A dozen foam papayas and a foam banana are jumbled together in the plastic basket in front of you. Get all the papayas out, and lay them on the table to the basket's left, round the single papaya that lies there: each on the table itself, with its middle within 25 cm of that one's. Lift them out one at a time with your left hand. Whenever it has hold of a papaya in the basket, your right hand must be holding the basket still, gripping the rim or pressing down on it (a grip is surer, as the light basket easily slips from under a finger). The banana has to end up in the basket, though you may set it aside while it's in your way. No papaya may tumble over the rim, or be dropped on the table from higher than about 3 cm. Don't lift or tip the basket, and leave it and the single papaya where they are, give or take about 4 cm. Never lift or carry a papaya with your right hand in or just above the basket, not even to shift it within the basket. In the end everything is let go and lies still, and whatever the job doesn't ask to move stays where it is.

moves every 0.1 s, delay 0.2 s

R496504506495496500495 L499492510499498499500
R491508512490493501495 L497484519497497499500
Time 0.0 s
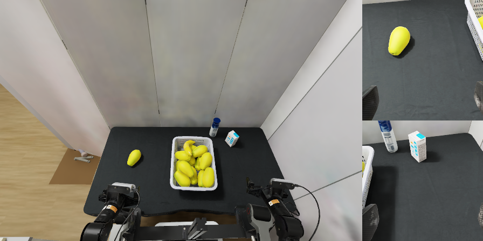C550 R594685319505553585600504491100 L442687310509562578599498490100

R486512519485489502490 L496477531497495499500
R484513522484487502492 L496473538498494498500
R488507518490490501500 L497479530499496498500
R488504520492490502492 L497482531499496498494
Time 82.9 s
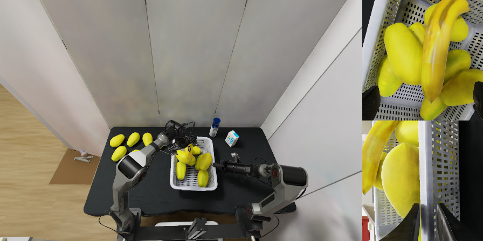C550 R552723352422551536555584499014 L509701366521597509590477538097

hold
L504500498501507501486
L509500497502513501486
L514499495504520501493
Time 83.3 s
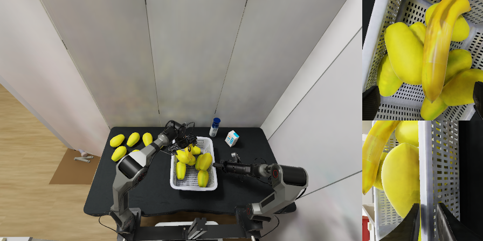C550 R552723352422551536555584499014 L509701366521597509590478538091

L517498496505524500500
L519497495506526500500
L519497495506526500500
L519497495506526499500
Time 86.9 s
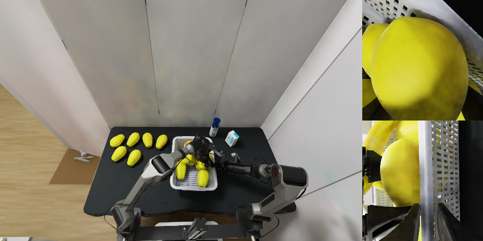C550 R552723352422551536555584499014 L538726357516599495562486423064

L482444503505500494490
L471441504506500494490
L462450503505501496490
L458460505505500496490
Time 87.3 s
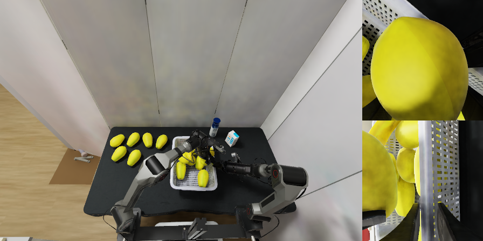C550 R552723352422551536555584499014 L537710358524597502561486422064

L466475503503500498490
L476486502
L487493500
L492498499
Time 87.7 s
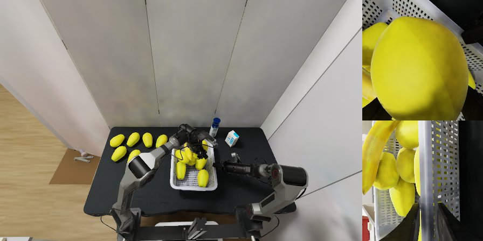C550 R552723352422551536555584499014 L526699360529596506561487422064

L493499498
L493499498
L494499499
L494499499
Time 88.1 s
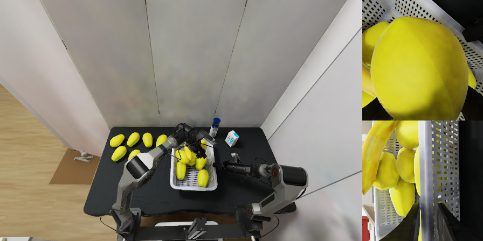C550 R552723352422551536555584499014 L526698360529596506560487421064

L495499499
L496500499
L497500499
L497501499
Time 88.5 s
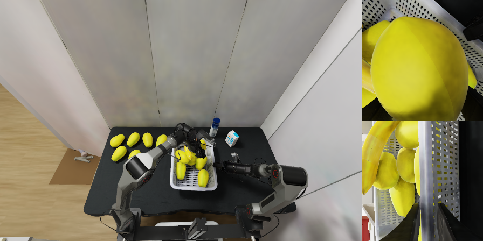C550 R552723352422551536555584499014 L525698360529596506560487421064

L498501499
hold
hold
hold
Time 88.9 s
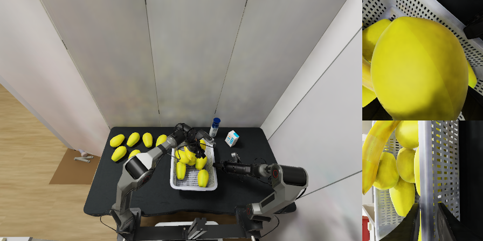C550 R552723352422551536555584499014 L524698359528596506560487421064

hold
L489503500501501501490
L478506499501502503490
L467508499501502504490
L462508501502502504490
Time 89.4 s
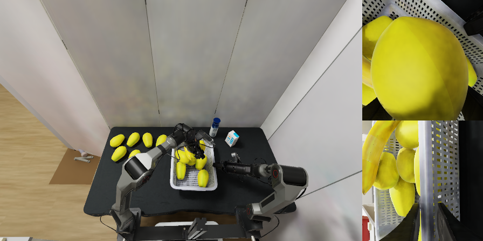C550 R552723352422551536555584499014 L520699357526597504559488420064

L462508502502502504490
L462509502503502504490
L461509502503501504490
L462510501502501504490
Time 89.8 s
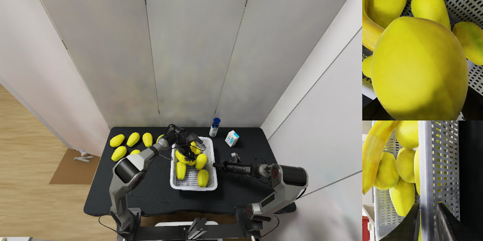C550 R552723352422551536555584499014 L506702356520598503559491420064

L462510501502501504490
L461510501502501504490
L461509501502501503490
L461510501502500503490
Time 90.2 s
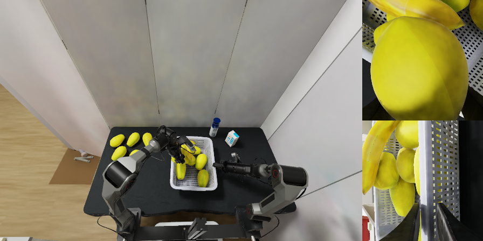C550 R552723352422551536555584499014 L494705354515599503558493419064

L460510502502499503490
L461510502502499503490
L461510501502499503490
L460510501502499503490
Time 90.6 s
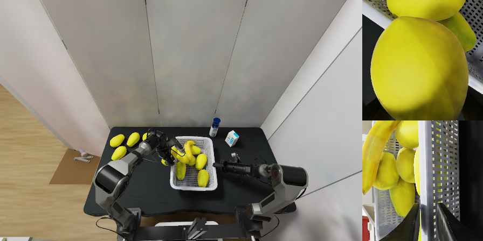C550 R552723352422551536555584499014 L480708353511599503559495419064

L460510501502498503490
L460511501502497503490
L459511501501497504490
L460511501501497504490
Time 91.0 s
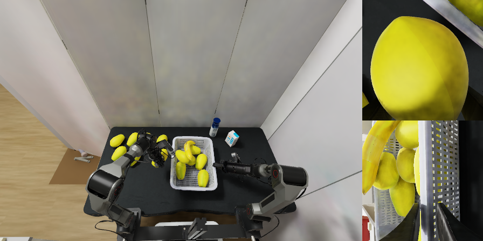C550 R552723352422551536555584499014 L464711351507600503562498421064

L459510501501496503490
L458511501501495503490
L459510500501495503490
L459511500501495503490
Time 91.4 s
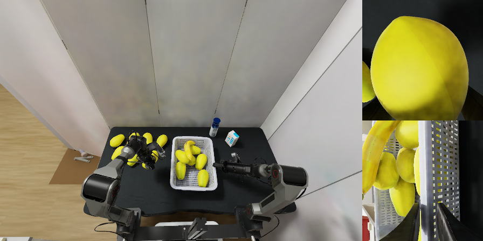C550 R552723352422551536555584499014 L452714350504600502566499425064

L458511500500495503490
L459511500500495503490
L458511500500494503490
L458512500500494503490
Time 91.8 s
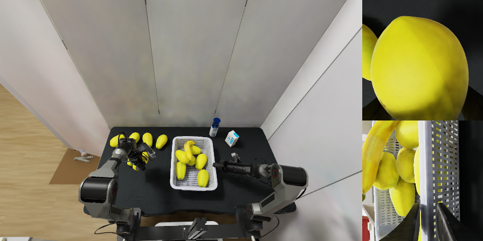C550 R552723352422551536555584499014 L438717349501600502571500429064

L458512499499494503490
L458513499498494503490
L457515498498494502490
L458515498498494502490
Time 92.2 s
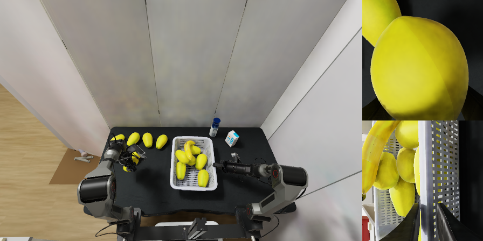C550 R552723352422551536555584499014 L423720347498600501577502436064

L457514499499495502490
L457513499499496502490
L456512501499496503490
L456514502500496503490
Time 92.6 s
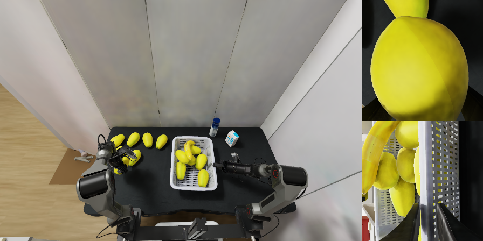C550 R552723352422551536555584499014 L411723345497600498581501441064

L456516502500497503490
L458517501500497503490
L466521502
L474524503
